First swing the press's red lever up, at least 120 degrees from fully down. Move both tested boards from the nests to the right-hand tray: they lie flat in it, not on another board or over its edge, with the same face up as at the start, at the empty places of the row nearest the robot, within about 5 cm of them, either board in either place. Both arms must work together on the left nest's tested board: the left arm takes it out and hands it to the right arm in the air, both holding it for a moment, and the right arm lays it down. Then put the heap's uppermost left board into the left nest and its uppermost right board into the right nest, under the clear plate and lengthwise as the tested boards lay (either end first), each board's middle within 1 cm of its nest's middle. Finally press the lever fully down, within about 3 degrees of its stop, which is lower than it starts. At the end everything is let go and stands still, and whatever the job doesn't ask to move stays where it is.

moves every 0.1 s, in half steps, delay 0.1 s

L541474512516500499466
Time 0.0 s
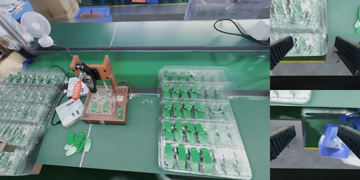C557 R599620228500600502600500496075e636584202 L378616265501600502600500493077e348578233

L584450523530500498466
L598442526526502498474e540456540
L598442526520502499493e539436542
L592442527522500503500
L594442526524498503500
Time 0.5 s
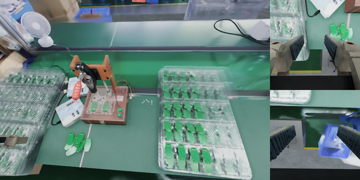C557 R599620228500600502600500496075e636584202 L402601272501597525600501494042e360569240

L598440526530500502500e568442530
L598440526532500502500e572444524
L592440527536498502500
L596442526542500501500
L598442524542506493500
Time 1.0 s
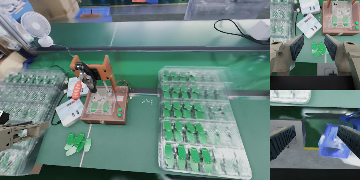C557 R599620228500600502600500496075e636584202 L428585280498583556600505496042e382561245

L598442524539510486500e576530489
L596440524542506491500e632586464
L597446520542502495500
L560476506522502497500
L516504495
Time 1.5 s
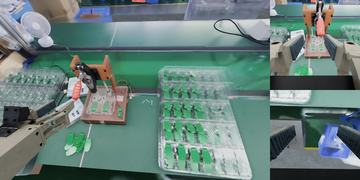C557 R599620228500600502600500496075e636584202 L451570286507559581600500492042e406571239

hold
hold
hold
hold
L506524504498506496465
L514550507497512490465
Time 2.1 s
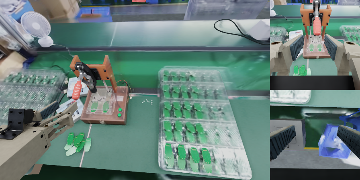C557 R599620228500600502600500496075e637584202 L452573286509559580599498490032e408577235

L511550521508506494476e494586460
Re518480495 L506542536514500499495e505586450
Re520478495 L502536540514494503500
L501528544514486505500
L499496514504494502500
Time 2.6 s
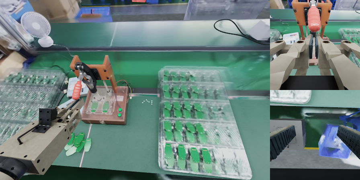C557 R599620228500600502600500496075e639582201 L454582296508549587600499492004e407590229

L499464484494504498500
L501448484496504498500e532470504
L502446492e532466504
L502446498
L500444504504496502500
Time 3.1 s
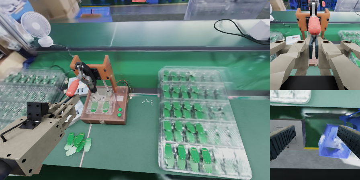C557 R599620228500600502600500496075e639582201 L454571293510551585599498490004e413584230

L501444510508494502500
Re508492498 L501446514508494502500
Re508492498 L501450520
L502452526e493448524
L500458534e484450527
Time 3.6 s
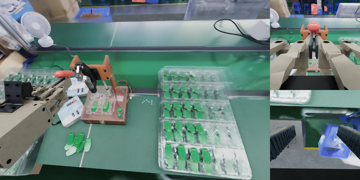C557 R599620228500600502600500496075e640581201 L454557298506548588600500494004e416574233

L501462542
L501474546
L501482550
L501490544e475472520
L500496536e473474518
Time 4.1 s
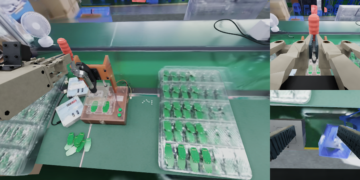C557 R599620228500600502600500496075e639581202 L455551310506547588600500493004e413565237

R455492525513508511463 L500498526
R409482550526514525463 L499500518
R397480556524514527472 L496502466496500500500
R401480554518514525490 L493502414490500501500
R399480554518514525500e436536528 L497528410490500501513
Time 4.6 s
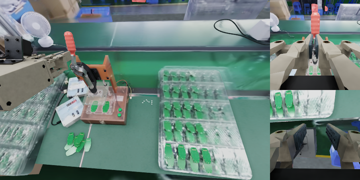C557 R578615240482596520597521486039e632584205 L454551305505551586600500494004e411565238

R397480552520514525500e427544522 L493554418490500501513e504530492
R393480552522514527500 L491588446490502501509e480554495
R397480554526516525500 L490610475494502500500
R399480552533520524500e411566489 L489620483494500500500
R397480552540520526500e349610453 L487622485494500500500
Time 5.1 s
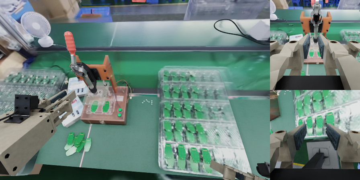C557 R551609256467581548586547480039e614595207 L451575292505556582600500493017e409580233

R391482549536518528500e384588441 L487620489494500500500
R390484545530516530500 L487622491492500500500
R399484550530516526500 L488614507
R403486550526516525500 L489602523e461568450
R399484550526514525500 L488592539502500500500e463558452
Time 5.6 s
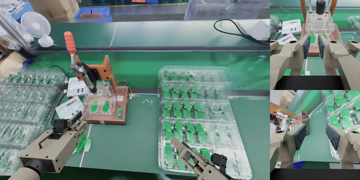C557 R522602271459550576566574486039e592612195 L449604293506559581600500493017e401602221

R401486550526514525500e435522454 L489586547504502500500
R442494528515508513500e456514469 L492548529
R486504501 L492512504e501506490
L498500500e510504491
hold
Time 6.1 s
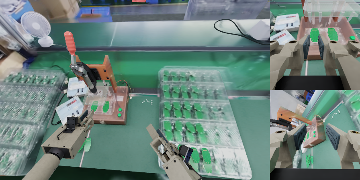C557 R509601277460537584557582491039e583615189 L447615299507557582600500492017e396609215

hold
hold
L503510524500498500510
L507520546500498500510
L504516528500500500506
L500510506e517510479
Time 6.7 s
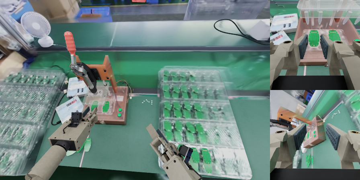C557 R509601277460537584557582491039e583615189 L448618305506557582600500492026e396609215

L500506500e522514473
L500508496
L500504498500500500488
L500502500500500500488
L500502500498500500491
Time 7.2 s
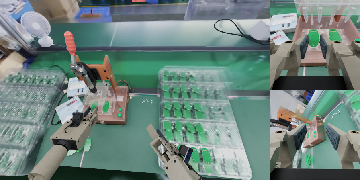C557 R509601277460537584557582491039e583615189 L449619305507557582600499492018e398610213

hold
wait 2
L498504500
L498504500
L498504498500500502484
L500502498500500500485e507504490
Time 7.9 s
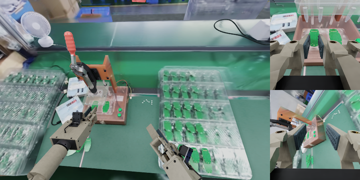C557 R509601277460537584557582491039e583615189 L448619305506557582600500492015e399610212

L500500498500500500486e509504489
L500502498500500500486
L500502500500500500486
L500488500
L500474500
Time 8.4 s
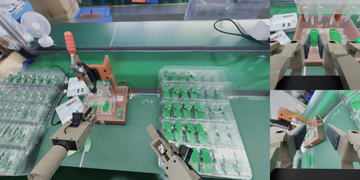C557 R509601277460537584557582491039e583615189 L448618304506558582600500492015e400611211

L499476480
L498486460
L509490445504502504490
L518486435508506508490
L541486443521514515490
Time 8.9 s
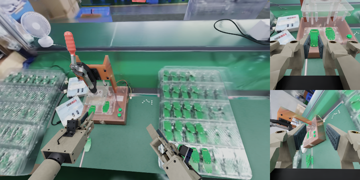C557 R509601277460537584557582491039e583615189 L449613293506555584600503491015e402613205

L557486454531520522490e534542394
L568492466536520528490e539538381
L573500478536518528490
L573498482534518530490
L573496484532516532490e512504465
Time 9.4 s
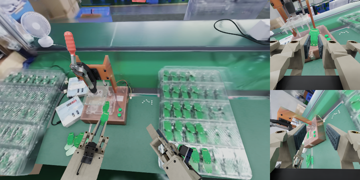C557 R509601277460537584557582491039e583615189 L468609286513525596592534479014e407619188

L571496486528514532490
L575494485530514532490
L575490485534516532490e512494503
L575490485534518530490e509494510
L567492486530516526490
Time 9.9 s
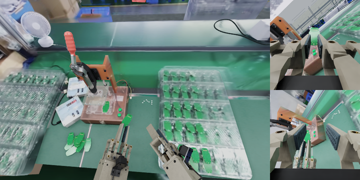C557 R509601277460537584557582491039e583615189 L489607281523500597573566482013e410619186

L561492488528514526490
L552492491523512521490
L542494493519510517490e508496504
L528496496513508511490e508500492
L516500497506504506490
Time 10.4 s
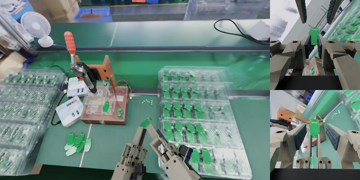C557 R509601277460537584557582491039e583615189 L502605279535486593557581490013e412617190

L508500498
hold
hold
hold
R493512516504508506500
R486522535507514510500
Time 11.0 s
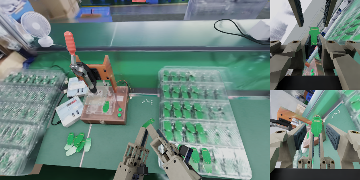C557 R509601279461534586555583491039e582615188 L503605279536486592557582491013e412617190

R486522531502508506500
R489512523 Le506506472
R497504512500500500473 Le506506472
R500502504500500500473 L496504502
R500500502500500500482
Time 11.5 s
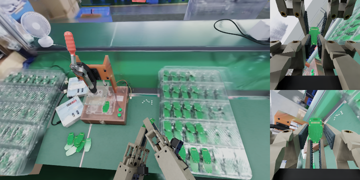C557 R506604284463532587552585491025e581615187 L503605279536486592557582491012e413617187

R500500500500500500487
R500500500500500500487
R502500500500500500487
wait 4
L500500500500500500515
L500500500500500500515
L500500500500500500513
hold
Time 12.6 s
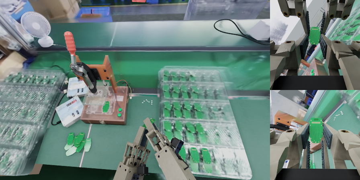C557 R506604284463532587553585491025e581616187 L503605279536485592557582491026e413618186

hold
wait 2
R503496488 L491504479
R509492475 L481508455
R540506474483492487490 L465512482485492487500
R571522474468484474490 L449512515470484474500e520500437
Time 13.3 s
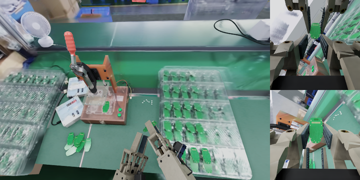C557 R511605280463540584557581486025e583614189 L498606274533488594561579489026e412619181

R575516475468482474490 L445510523468486470500e518500441
R579518475466482472490 L441512524468488468500
R581518477466480472490 L443510521468490468500
R579516479468482472490 L443510521470488468500
R579516477468482472490 L443510523470486468500e508496492
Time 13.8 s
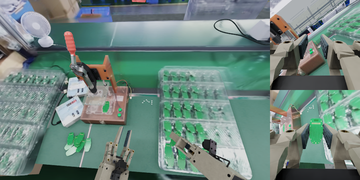C557 R533612272466575557580555476025e592604205 L482609281521510597583551477026e415619170

R581518475466482472490 L443510523468488466500e506498506
R579518477466482472490 L447506523468488468500
R581520477466482472490 L445508523466488468500
R581520477466482472490 L450508531458482470500
R581520475466482470490 L450510539450476473500e501474644
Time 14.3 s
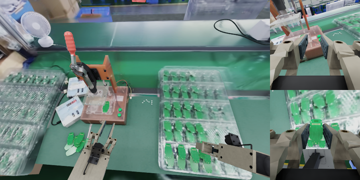C557 R555619264483596523595522479025e598592216 L466614288513540591597514479026e418616177

R581526475466484472490 L466502560463476480500e497460644
R581532477468484474490 L474504576475476487500
R561546486481490483490 L485500547488486495500
R544558493492496492490 L497496512e480492539
R524536495 Le477500525
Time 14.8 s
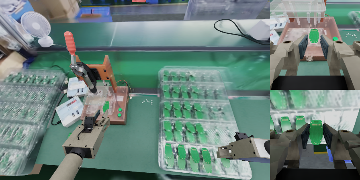C557 R573630260500600500599500488025e602586219 L461615299506558581600500493026e418609201

R506508498
hold
hold
R494512498 L501510520
R488526497 L500520538500502500500
R492522496 L497514524e472496532
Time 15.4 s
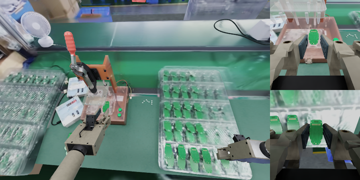C557 R572633259500600500599500488026e603589217 L461617304506557582600500492026e415608205

R500514498 L498508506e472498528
R500510500 L498504502
R500508500 L500506498
R500504500500500500514 L500504498500500500488
R500500500500500500505 L500502500500500500488
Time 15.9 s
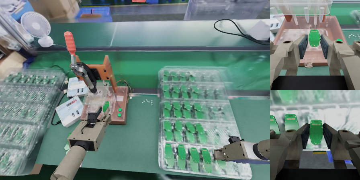C557 R572636259500600500599500488027e603590216 L461619304506557582600500492023e411608209

L500502500500500500492
hold
hold
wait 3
L500502500
L500502500500500500485e489498511
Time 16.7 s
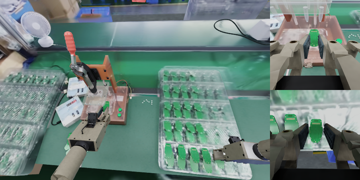C557 R572636259500600500599500488031e603591216 L461619304506557582600500492016e411608209

L498502500500500500485e489498511
L498502500500500500486
hold
hold
R500476500 L500488500
R500452500 L500474500
